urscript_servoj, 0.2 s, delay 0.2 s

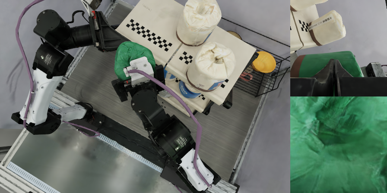R joints 68 103 144 -63 22 4, 217 72 472, 66 67 -33, 73 -69 5, 91. L joints -5 72 99 -22 49 -75, 277 132 550, 59 -80 6, -29 -14 95, 0. Camera 70 -35 988, 19 10 -98, 47 -88 0
servoj([1.1847, 1.8012, 2.5218, -1.0994, 0.3869, 0.0766]) # right
rq_move(29) # right
servoj([-0.0834, 1.2549, 1.7259, -0.3798, 0.8485, -1.3106]) # left
rq_move(255) # left

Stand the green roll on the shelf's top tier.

servoj([0.9207, 1.9829, 2.7044, -0.9242, 0.1617, -0.0182]) # right
rq_move(34) # right
servoj([-0.1402, 1.4968, 1.8921, -0.1236, 0.9532, -1.5015]) # left
